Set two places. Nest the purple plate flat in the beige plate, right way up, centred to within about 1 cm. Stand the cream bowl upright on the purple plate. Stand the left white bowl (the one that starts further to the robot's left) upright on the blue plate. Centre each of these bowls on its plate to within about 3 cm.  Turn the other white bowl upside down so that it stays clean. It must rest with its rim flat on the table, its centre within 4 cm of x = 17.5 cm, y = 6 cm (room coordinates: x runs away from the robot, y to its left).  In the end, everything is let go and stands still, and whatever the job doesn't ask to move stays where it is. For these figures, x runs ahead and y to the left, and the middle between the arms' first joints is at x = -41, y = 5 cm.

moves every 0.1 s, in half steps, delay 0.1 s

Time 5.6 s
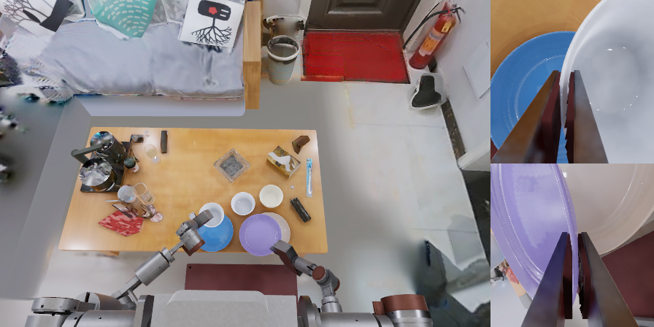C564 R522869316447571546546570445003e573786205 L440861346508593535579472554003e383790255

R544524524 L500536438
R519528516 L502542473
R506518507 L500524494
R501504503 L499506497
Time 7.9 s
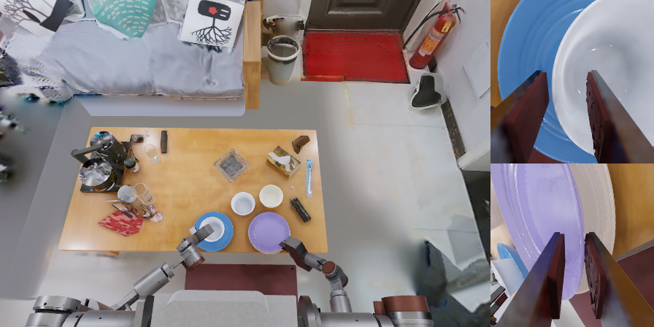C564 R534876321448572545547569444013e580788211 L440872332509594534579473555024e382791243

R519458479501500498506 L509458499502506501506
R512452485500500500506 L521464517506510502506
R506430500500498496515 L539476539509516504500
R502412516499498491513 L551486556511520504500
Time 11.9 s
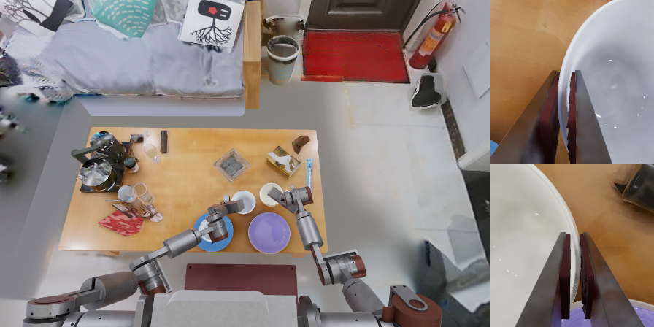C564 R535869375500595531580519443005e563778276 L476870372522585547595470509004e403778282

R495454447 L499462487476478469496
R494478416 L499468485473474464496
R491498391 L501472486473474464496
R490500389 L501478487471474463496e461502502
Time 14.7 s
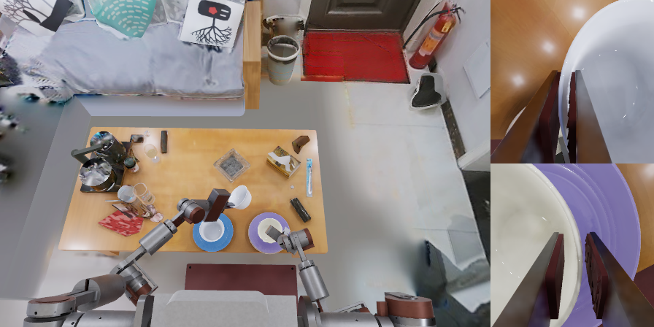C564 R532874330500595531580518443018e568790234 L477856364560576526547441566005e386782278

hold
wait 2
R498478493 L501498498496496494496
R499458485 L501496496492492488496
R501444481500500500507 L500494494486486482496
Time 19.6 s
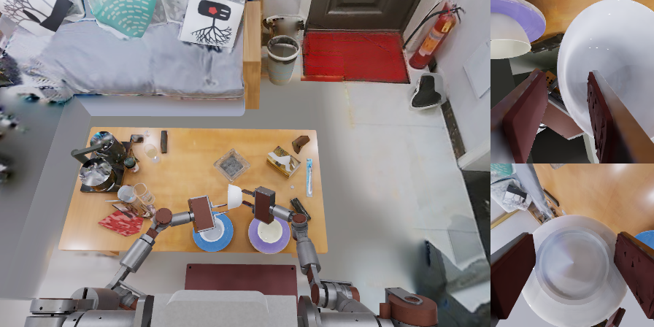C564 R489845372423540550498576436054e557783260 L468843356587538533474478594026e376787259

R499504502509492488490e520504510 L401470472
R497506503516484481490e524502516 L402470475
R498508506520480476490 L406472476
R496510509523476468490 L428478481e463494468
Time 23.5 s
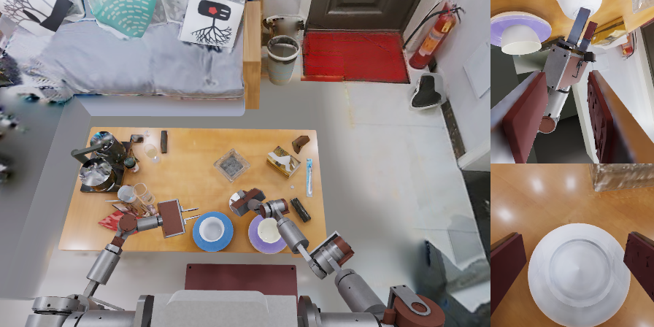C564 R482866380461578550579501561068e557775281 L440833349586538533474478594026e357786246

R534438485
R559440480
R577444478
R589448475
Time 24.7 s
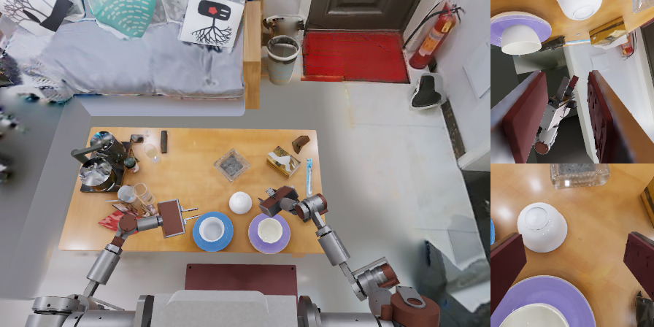C564 R515837370461578550579500561068e592785266 L440833349586538533474478594026e357786246

hold
hold
hold
hold
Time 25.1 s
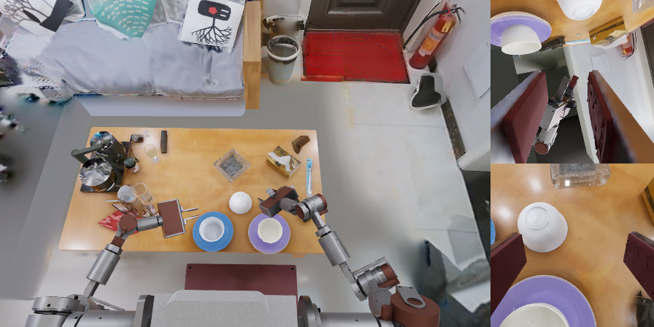C564 R515837370461578550579501561068e592785266 L440833349586538533474478594026e357786246

hold
hold
hold
hold
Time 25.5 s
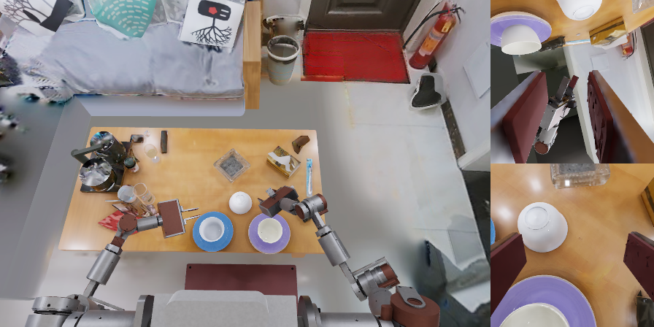C564 R515837370461578550579501561068e592785266 L440833349586538533474478594026e357786246

hold
hold
hold
hold
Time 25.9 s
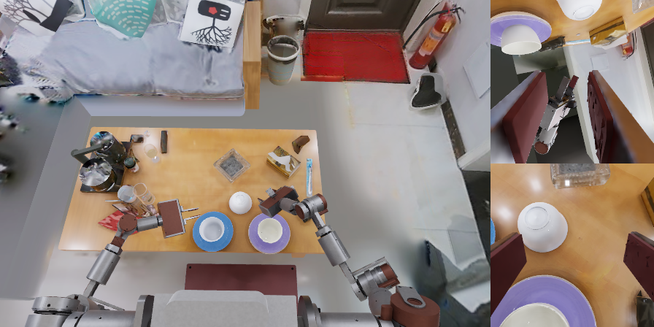C564 R515837370461578550579501561068e592785266 L440833349586538533474478594026e357786246

done
